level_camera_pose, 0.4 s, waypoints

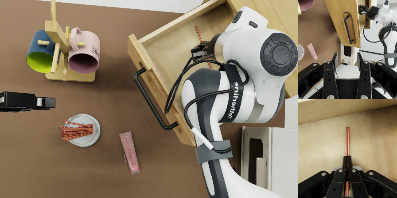R 221 783 223, -11 94 31, 94 0 33, 3. L -157 645 50, 90 43 0, 43 -90 1, 44. Camera 1010, 9 99 10, 100 -9 0
R555696306489594531594500533003 L461661262590543500543410501044

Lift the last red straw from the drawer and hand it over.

R555696305489594532594500533000 L461661262590543500543410501045
